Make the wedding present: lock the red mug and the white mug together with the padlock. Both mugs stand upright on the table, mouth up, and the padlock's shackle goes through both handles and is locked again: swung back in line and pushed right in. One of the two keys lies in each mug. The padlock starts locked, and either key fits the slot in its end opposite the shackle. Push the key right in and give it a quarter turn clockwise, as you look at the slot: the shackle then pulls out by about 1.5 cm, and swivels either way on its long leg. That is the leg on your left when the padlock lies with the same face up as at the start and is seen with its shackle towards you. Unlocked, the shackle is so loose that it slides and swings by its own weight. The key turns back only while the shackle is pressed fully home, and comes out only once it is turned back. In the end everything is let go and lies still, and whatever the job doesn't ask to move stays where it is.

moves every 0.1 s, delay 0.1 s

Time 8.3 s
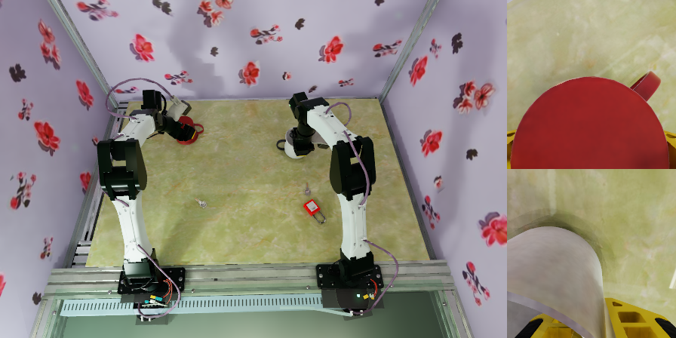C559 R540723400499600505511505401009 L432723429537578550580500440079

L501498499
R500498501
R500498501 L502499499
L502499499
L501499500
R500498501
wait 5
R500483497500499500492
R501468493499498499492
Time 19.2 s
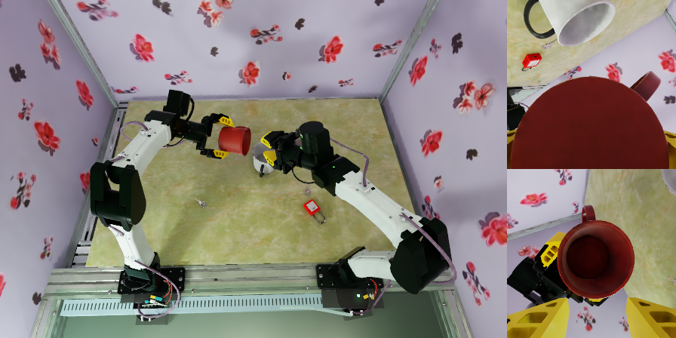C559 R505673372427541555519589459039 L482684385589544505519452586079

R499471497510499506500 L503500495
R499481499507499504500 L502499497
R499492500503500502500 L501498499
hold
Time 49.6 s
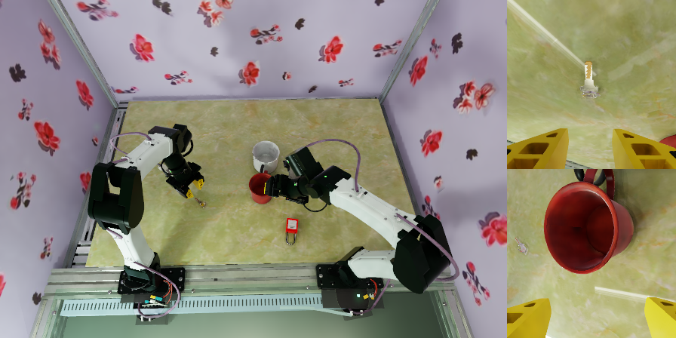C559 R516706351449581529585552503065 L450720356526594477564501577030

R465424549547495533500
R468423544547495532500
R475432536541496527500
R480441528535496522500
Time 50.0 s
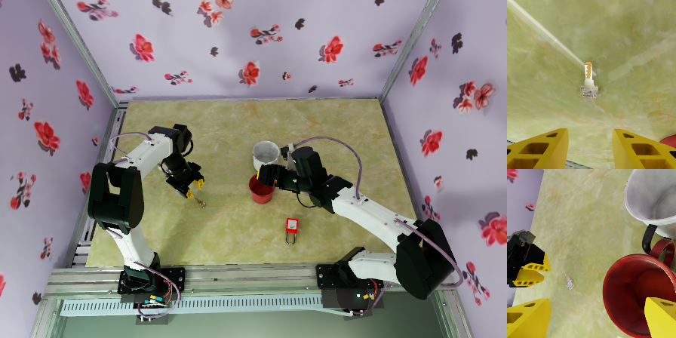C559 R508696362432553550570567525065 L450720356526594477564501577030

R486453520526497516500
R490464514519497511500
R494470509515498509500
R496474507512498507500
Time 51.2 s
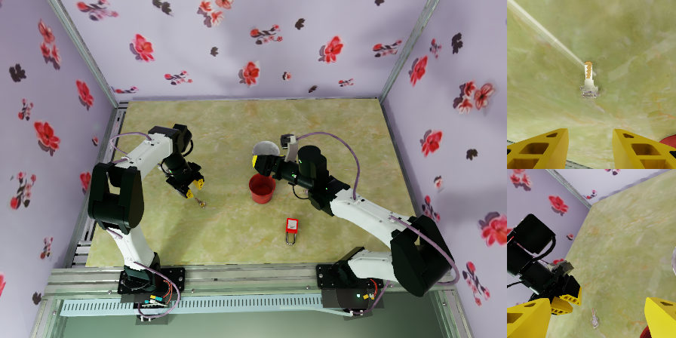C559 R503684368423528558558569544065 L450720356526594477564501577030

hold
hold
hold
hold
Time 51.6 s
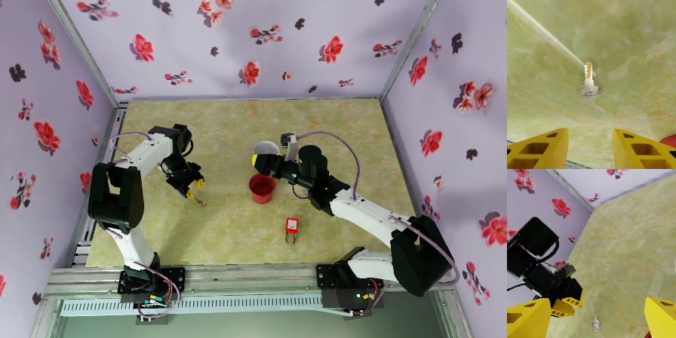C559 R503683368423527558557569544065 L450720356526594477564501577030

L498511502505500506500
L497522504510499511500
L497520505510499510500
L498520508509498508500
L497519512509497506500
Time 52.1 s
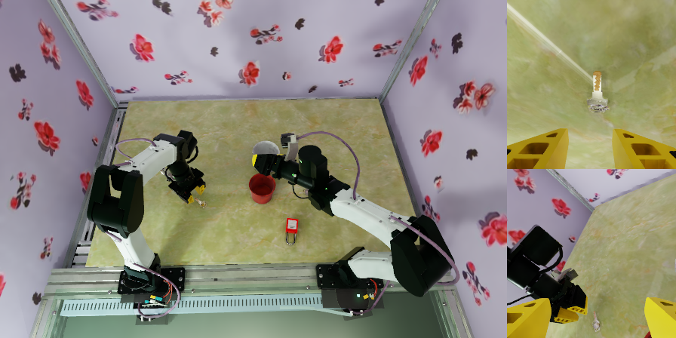C559 R503683368423527558557569544065 L450725354518596481565502576030

L498520508507497506500
L499518506505498504500
L500515507504498502500
L499514507503498501500
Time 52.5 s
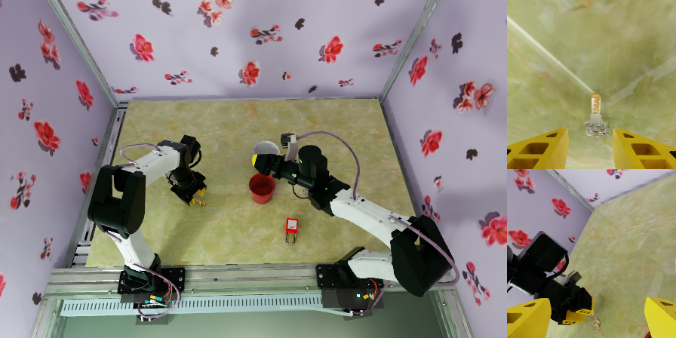C559 R503683368423527558557569544065 L449730355514598486565502576030

L499514505
L499512504
L498513503
L498514503
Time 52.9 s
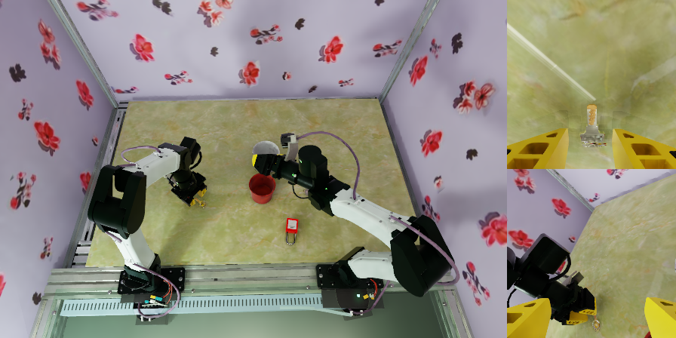C559 R503683368423527558557569544065 L449732356514598488564500577030

L498515502
L498514502
L498512501498498502500
L498511501497498502500
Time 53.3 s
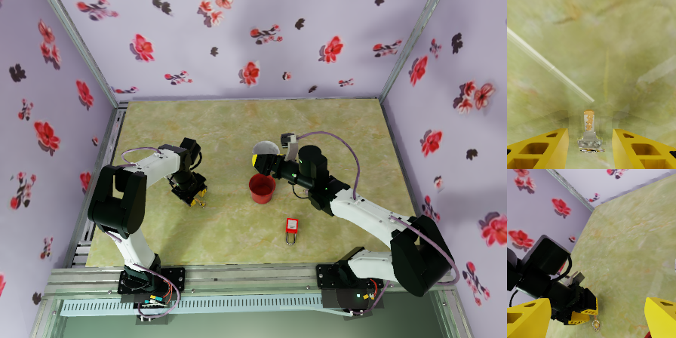C559 R503684368423527558557569544065 L449733356515598490564498577030

L498511500497498502500
L498511500497499502500
L498511500497499502500
L498509501
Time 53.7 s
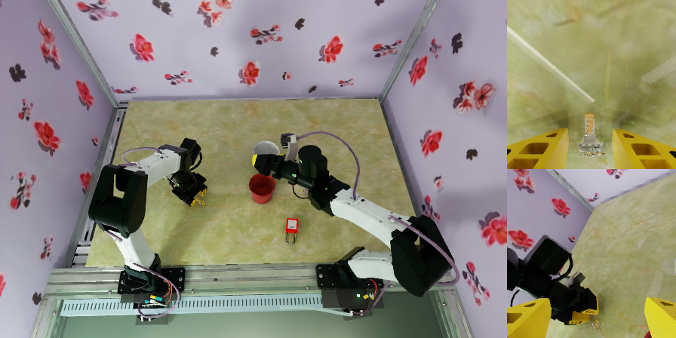C559 R503684368423527558558569544065 L449734356514598488564500577030

L499504502
L499503502
L499503502
L499503502
L499503502
L499503502
L499503502
L499503502
L499503502
L499503502
L499503502
L499503502500499501470
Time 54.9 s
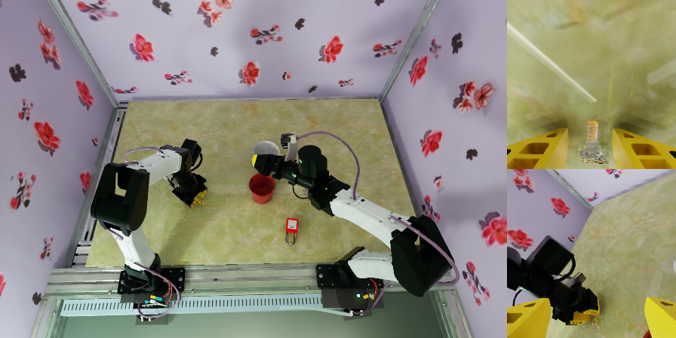C559 R503684368423527558558569544065 L449735356514598487564501577030

L499503502500499501470
L499503500499500501490
L499503500499500501494
L499503500500500501494
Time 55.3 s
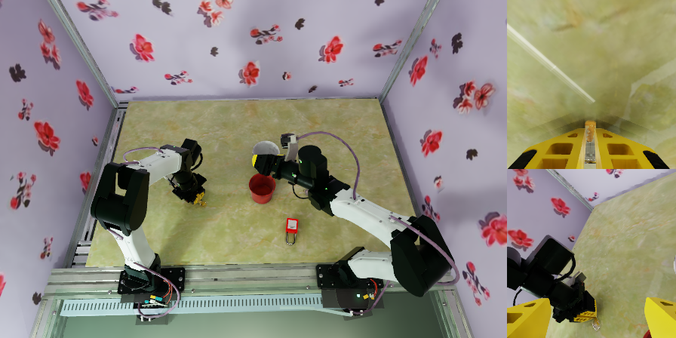C559 R503684368423527558558569544065 L449735356514598488563501578006

L499503500500500501494
L499503500
L499503500
L499503500
L499503500
L499503500
L499503500
L499503500
L499503500
L499503500
L499503500
L499503500
L499503500
L499503500
R499500501500500500462 L503486501501499499494
R497501502500500500462 L507469503502499498494
R497500502501500500480 L522452514508497491494
R497499503 L536437523515495484494
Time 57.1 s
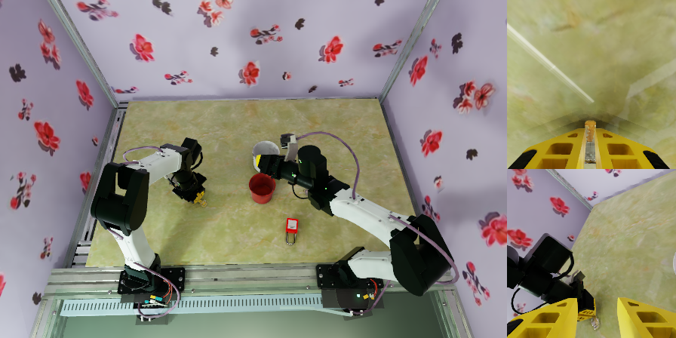C559 R503685368423528558558569543027 L450734358514598489562500578006

R498495502 L550428528521494476494
R498494501 L560422532524494470494
R498493501 L567420537526495465494
R498493501 L570418539526496463494
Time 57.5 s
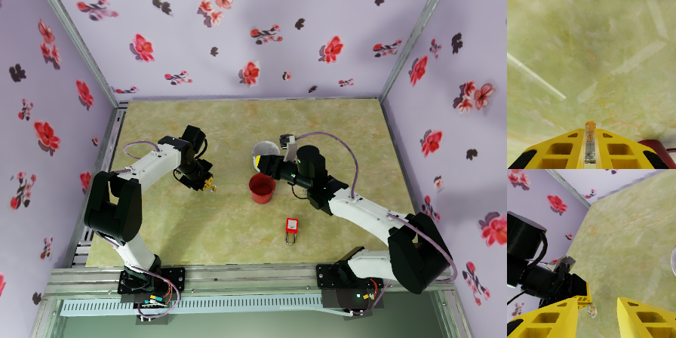C559 R503686368424529558558569543027 L461719365528596506556478580006

R498493501 L568418538524498463494
R498493501 L566415536523500463494
R498493501 L557421530520501467494
R499494502 L548428523517502471494
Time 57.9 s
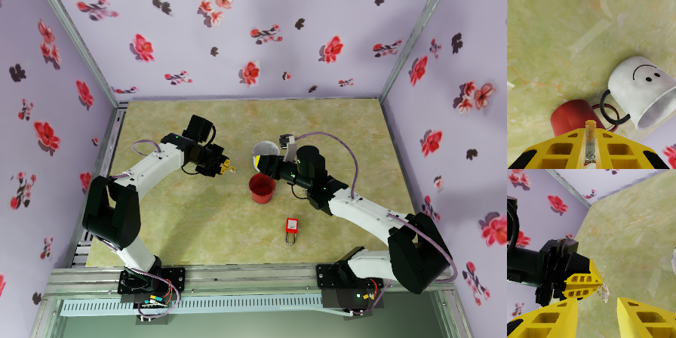C559 R503686368423529558558569543027 L478706376551583524542452577006

R500495501 L535441514513503477494
R500496501 L525450509511503482494
R500497501 L518458505510504486494
R500498501 L515461503509504489494
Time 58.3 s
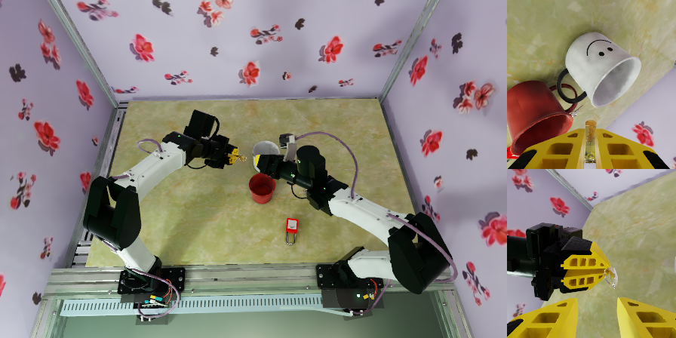C559 R502685369423527558558569544027 L485699380561573530533442574006

L514463502509505490494
L513464501509505491494
L513464501509505491494
L511467501509504492494
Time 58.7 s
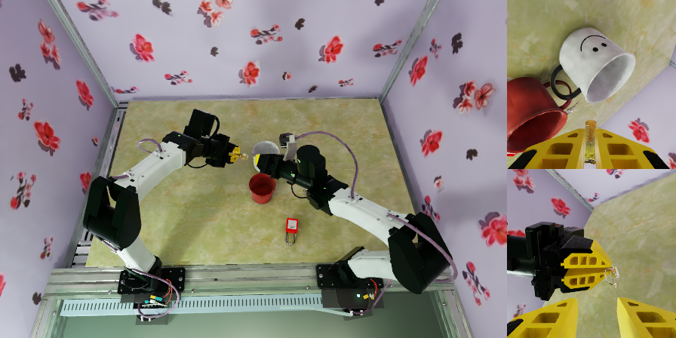C559 R502684369423527558558569544027 L487697381564571530532440574006

L507473500507503494494
L503481500505502496494
L501490500502501498494
hold
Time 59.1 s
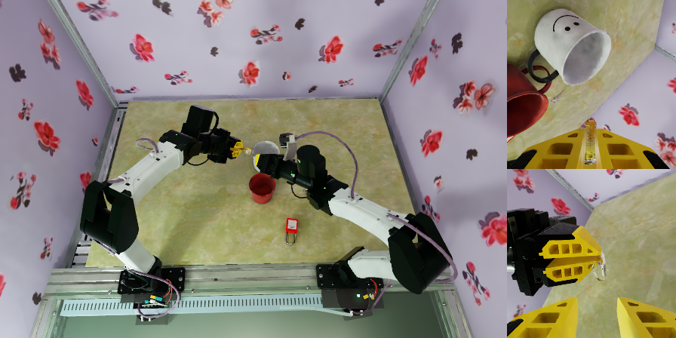C559 R502684369423527558558569544027 L489689381569564533530433568006

L499504500
L498504500
L498504500
L498504500
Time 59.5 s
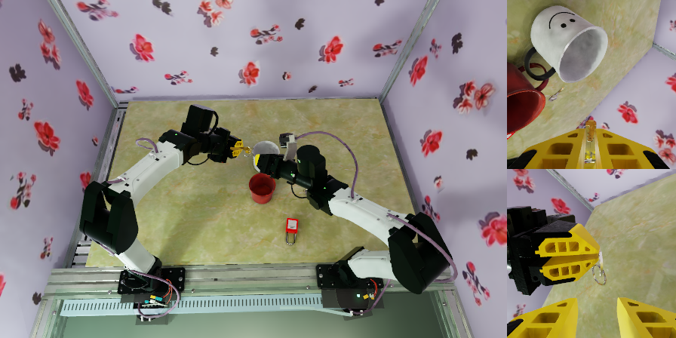C559 R502684369423527558558569545027 L489689381570564533530433568006

L498504500
L498504500
L498504500
L499504500
L499504500
R494502507501499498500 L499504500
R488503514502499496500 L499503500
R489503513502499497500 L500503499
R489504511502499497500 L500503499
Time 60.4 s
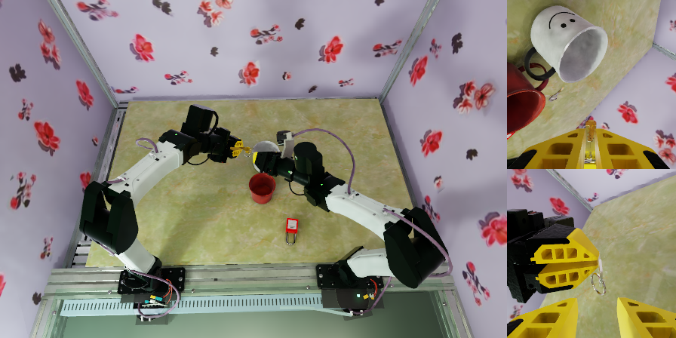C559 R500685372423528558559567545027 L489689381570564533530433568006

R489503509502499498500 L499503500
R489501508503500498500 L499503500
R490502507 L499503500
R491502506 L500503500
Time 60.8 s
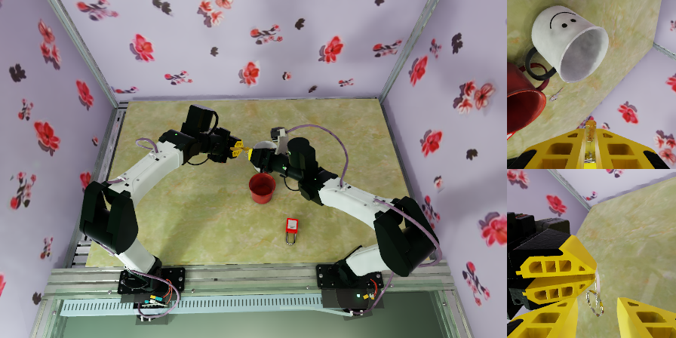C559 R497686375424529557560565547027 L489689381570564532530433568006

R491502507 L500502500
R494501505 L500502500
R494501504 L500502501
R494501504 L499502501
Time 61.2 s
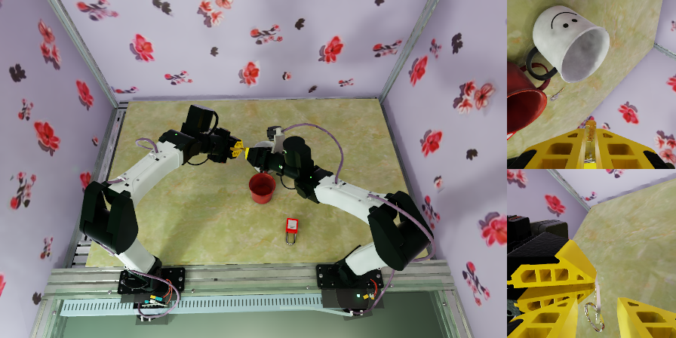C559 R495687377424529558560564547027 L489689381570564532530433568006

R492501505 L500502501
R492503504
R494502503
R496501501
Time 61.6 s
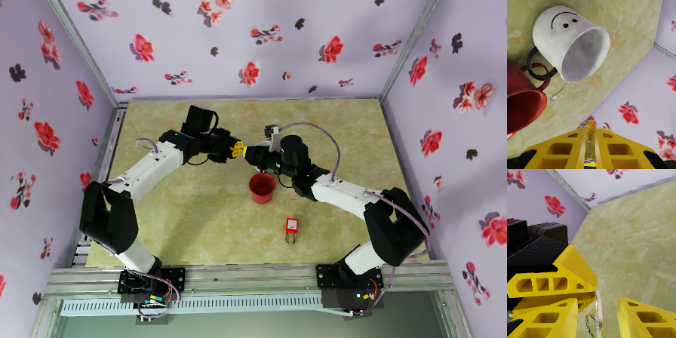C559 R493687378424529558560564547027 L489689381570564532530434569006

hold
hold
hold
hold
hold
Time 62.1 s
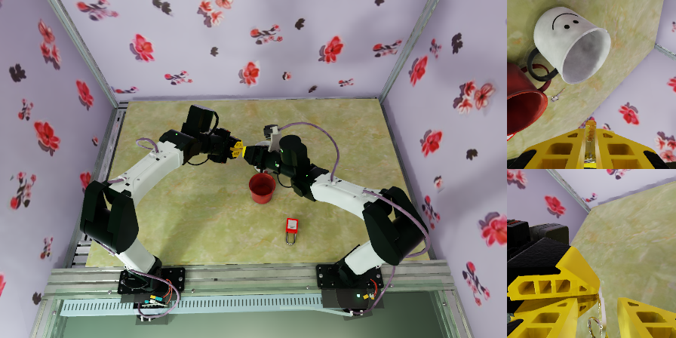C559 R493687378424529558560564548027 L489690381569565532530434569006

hold
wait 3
R499503499
R497505499
R497505499
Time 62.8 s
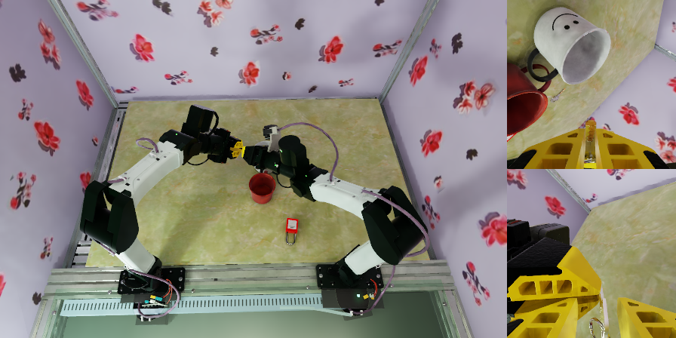C559 R492687378424528558560564548027 L489690381569565532530434569006

R499505499
R501503499
R501502499
R501503499
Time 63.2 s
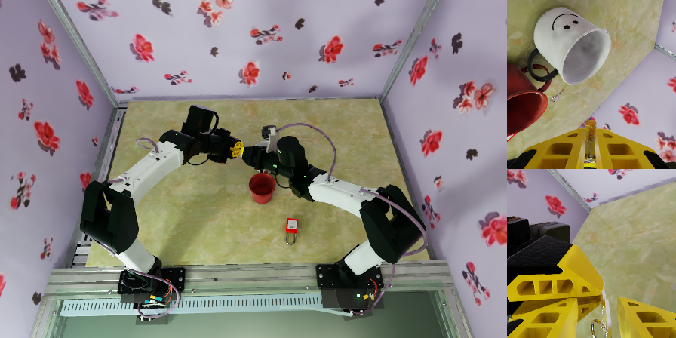C559 R491688378424528558560564548027 L489690381569565532530434569006

R501503499
R501503499
R501503499
R501503499
R501503499
R501503499
R501503499
R501503499
R501503499499500500494
R501503499499500500494
R501503499499499500488
R501503499499499500488
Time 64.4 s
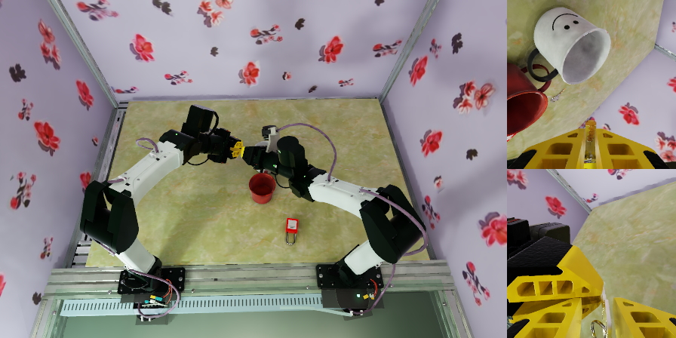C559 R491688378424528558560564548019 L489690381569565532530434569006

R501503499499500500490
R500501499500499500493
R500500499500499500495
R499499498500498500495
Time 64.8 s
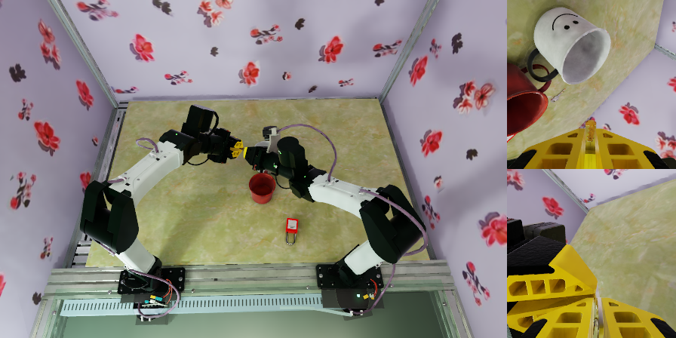C559 R492689379425529559561565546005 L489690381569565532530434568006

R499499498
R499499498502498498500
R498500498502498498500
R498500498502498498500
R499500499502498498504
hold
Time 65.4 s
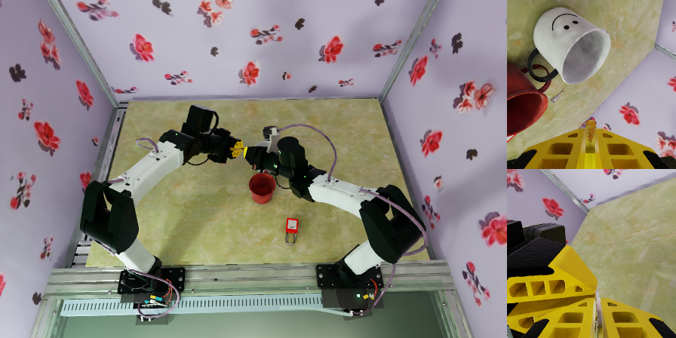C559 R492689379425529559561566545003 L489690381569565532530434568006

hold
hold
hold
hold
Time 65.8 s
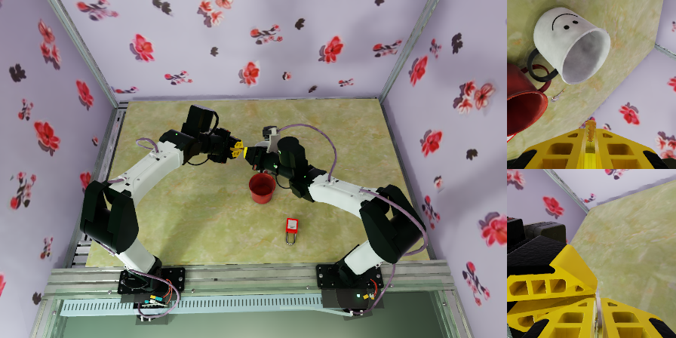C559 R492689379425529559561564547003 L489690381569565532530434568006

L500500500500500500540
L500500500500500500540
L499500500500500500540
R502500502497503502500 L500500500500500500520
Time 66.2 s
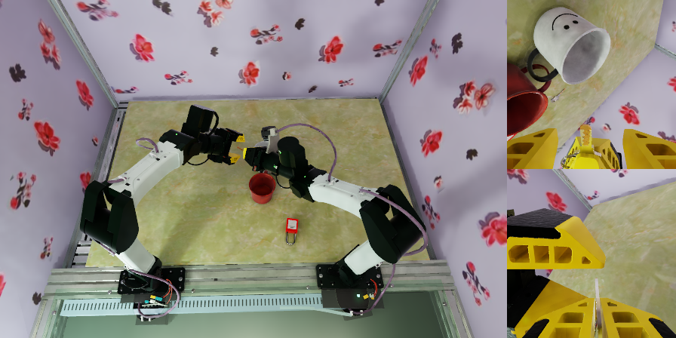C559 R491688378423528557560562550003 L489690381569565532530434568048

R502500502497503502500 L500500500500500500513
R502500502497503502500
R502500502497503502500
R502500502498503501500
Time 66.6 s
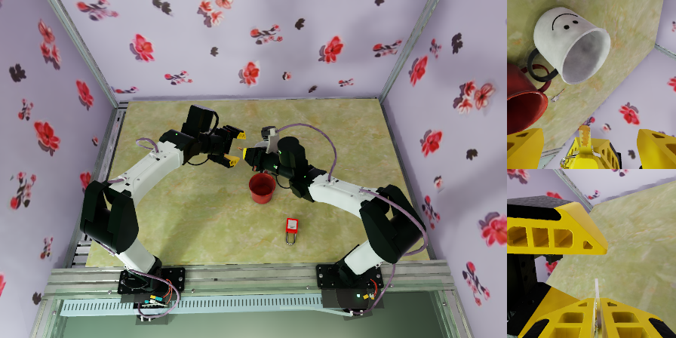C559 R491688378423528557560563550003 L489690381569565532530434568064

R502500502
R502500502
R501499502
hold
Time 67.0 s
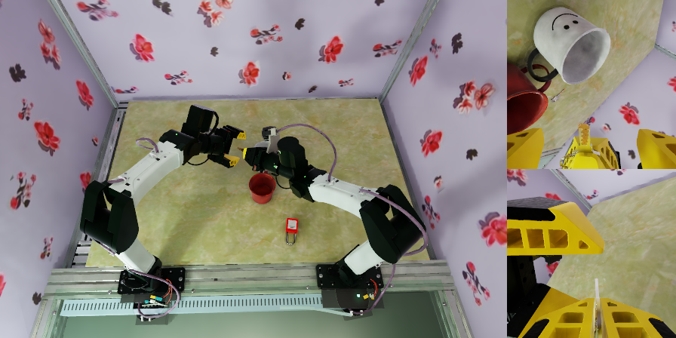C559 R491689378423529557560565548003 L489690381569565532530434568064

hold
L499501499
L499502498499500500500
L492498490497500502500
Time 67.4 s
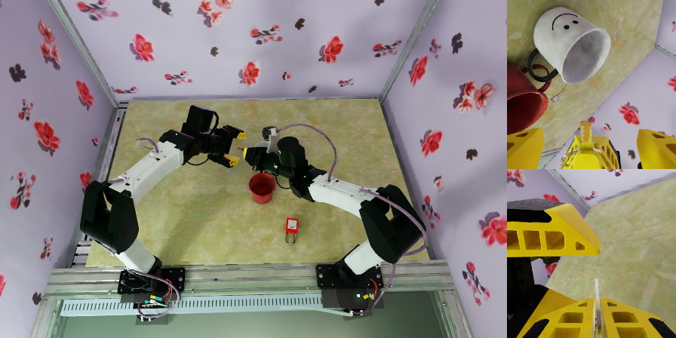C559 R492689378424529558560564547003 L489690381569565532530434568064

L484493483496501504500
R518501504502504496500 L487497473496504510500
R537504508504508491500 L492497467499507515500
R557505511507512486500 L508502460503513522500
R574505513509515482500 L522511453504519527500
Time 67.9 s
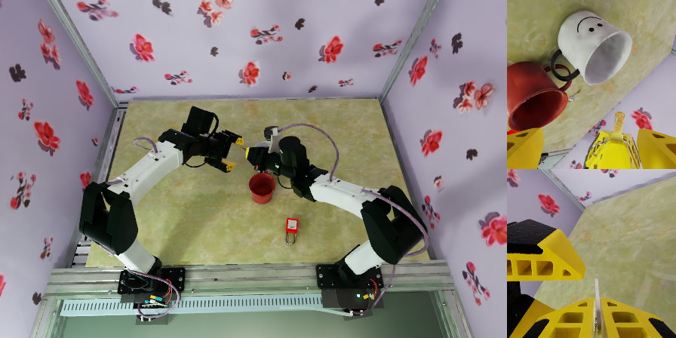C559 R496690380427531561564562545003 L487692376563572527538441571064

R579506513510515480500 L532520448505524531500
R579508512509514478500 L531532450504526534500
R580511511507514476500 L528542453505527537500
R581512510506514475500 L525544453506528538500
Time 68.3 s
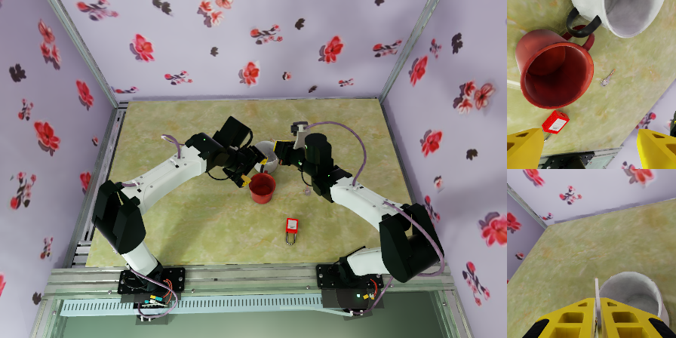C559 R520689386445535576581546538003 L503696360550585517568450553064

R579511509505513475500 L524539454509530538500
R576509509504512475500 L524535456510532537500
R564508506502509478500 L524533458512533535500
R553506504502507481500 L524533460512533534500
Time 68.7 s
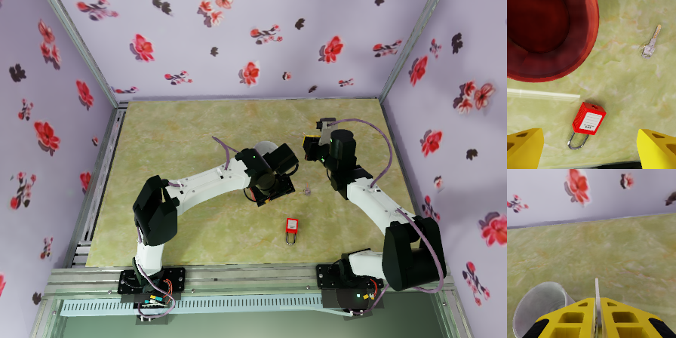C559 R545690392467540585594525525003 L520708345527596512593471523064

R534502501502504486500 L517529465511529530500
R521498499502502490500 L512524471510525525500
R510497498502500494500 L497515483507517520500
R507496498502500496500 L489508492505511515500
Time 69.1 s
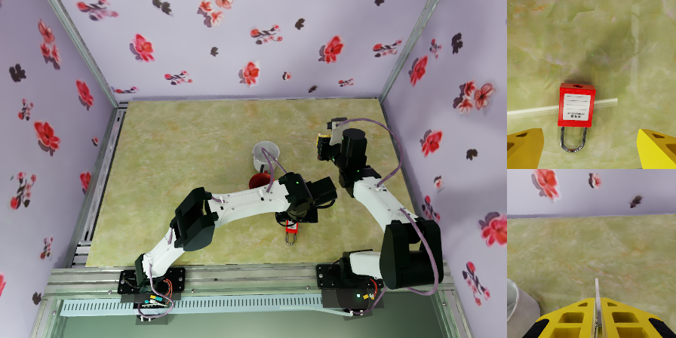C559 R555692393476544587597513520003 L533717333512598517599489493064

R506495498502500497500 L484503499503506512500
R506495498 L483502500502504510500
R506495498 L484503501502503510500
R505495498 L484505501501503509500
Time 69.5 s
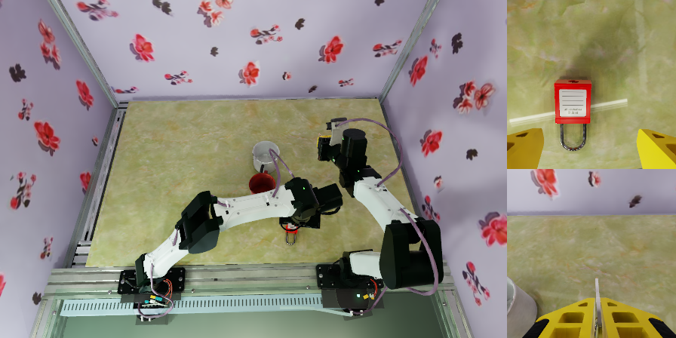C559 R555693393477544587597511520003 L534717331509598519599493487064

R504495499 L484504501501502509500
R502497499 L485505501501502509500
L486505500501502508500
L490503500500501506500
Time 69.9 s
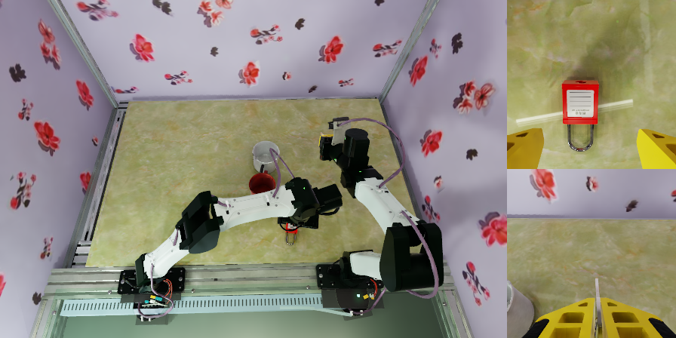C559 R557691393478543588597509520003 L532717331505598520599498486064

L493501500500500503500
L497500500
hold
hold
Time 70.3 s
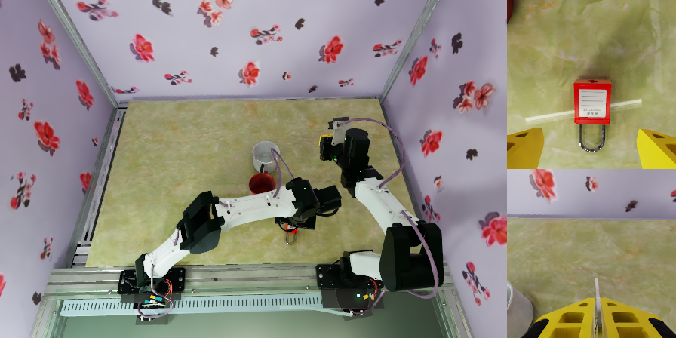C559 R557691393478543588598509520003 L530718331501598520599502485064

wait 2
L504513500500500498500
L507523500501501497500
L508529501501501497500
L509526501501501496500
L509522503501500496500
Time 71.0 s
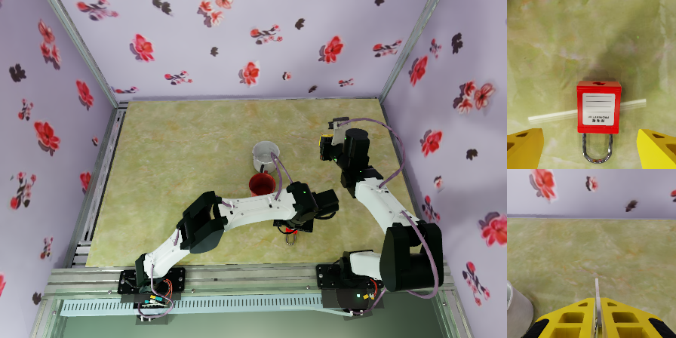C559 R557691393478543588598509520003 L529724331500598519599503485064

L506521502501500497500
L506517501
L505516501
L505515501
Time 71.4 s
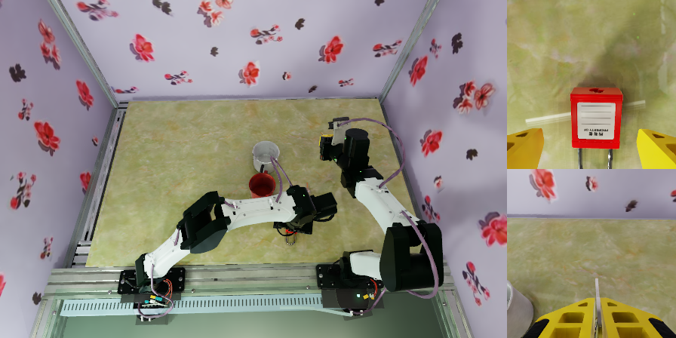C559 R557691393478543588598509520003 L529728331501598520599503484064

L503516501
L503515501500500499500
L504514501
L504514501
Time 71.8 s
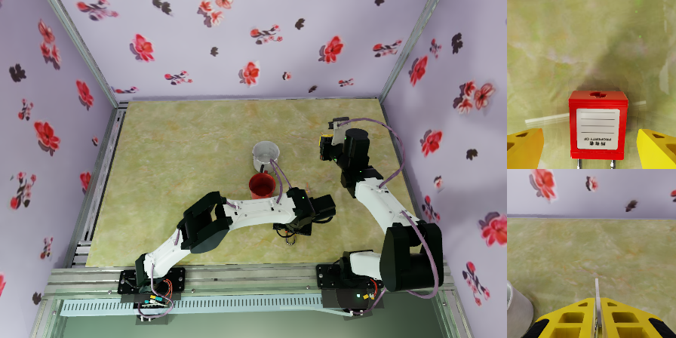C559 R557691393478543588598509520003 L529731331500598520599503484064

L504511501
L503509500
L503508500
L503508500
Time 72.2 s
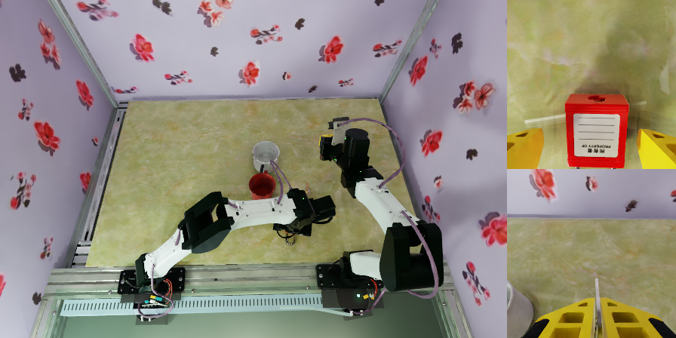C559 R557691393478543588598509520003 L529732331500598520599503484064

L503507501
L503506501
L502505500
L502504500
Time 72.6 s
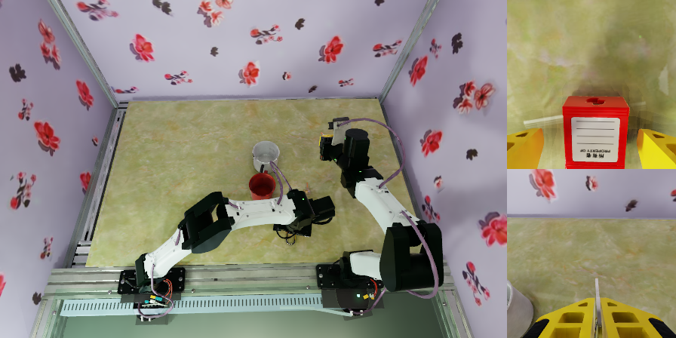C559 R557691393478543588598509520003 L530733331501598520599502484064

L502502500
hold
hold
hold
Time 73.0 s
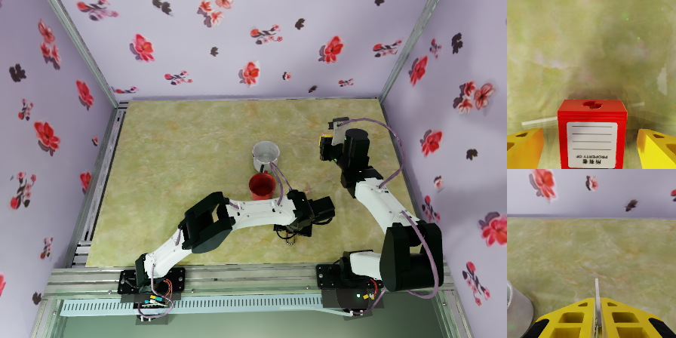C559 R557691393478543588598509520003 L530734331502598520599501484064

hold
hold
L500499500500500500460
L500499500500500500460
L500499500500500500460
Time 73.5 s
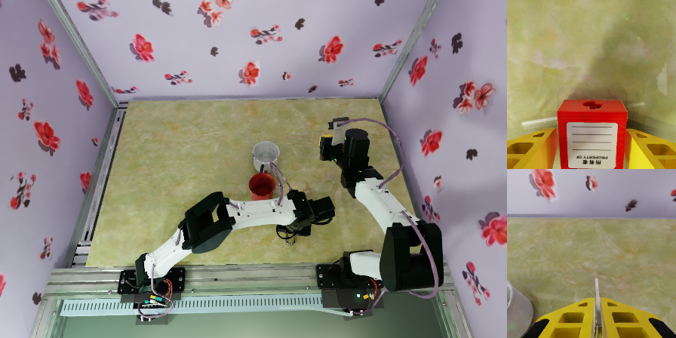C559 R557691393478543588598509520003 L530734331502598520599502484042

L500499499500500500463
L500499499500500500462
L500499500500500500462
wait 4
L499482502500502499490
L498464504501503499490
L498446515505512491490
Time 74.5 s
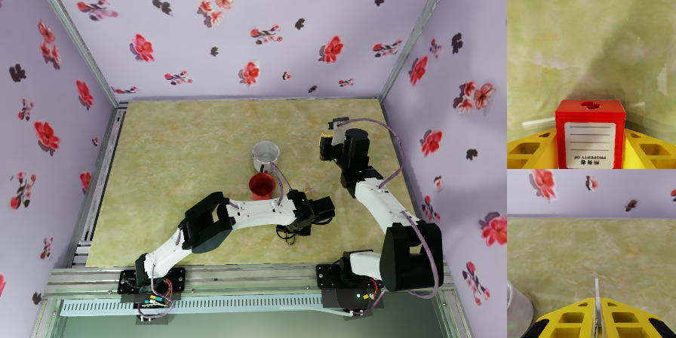C559 R557691392478543588598509520003 L530734331501598520599502484038

L501430526509519483490
L492423540516528478490
L489420550523534474490
L486428551529538476490
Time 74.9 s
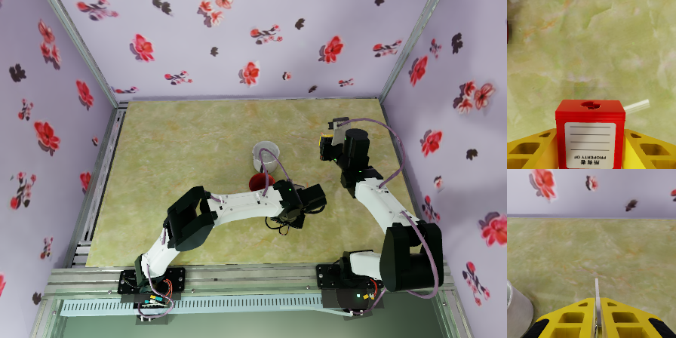C559 R557691392478543588598509520003 L524722338511596525594498466038

L488435549534541479490
L490440547540540483490
L491440547544539485490
R498500499500499501500 L491438547549536488490
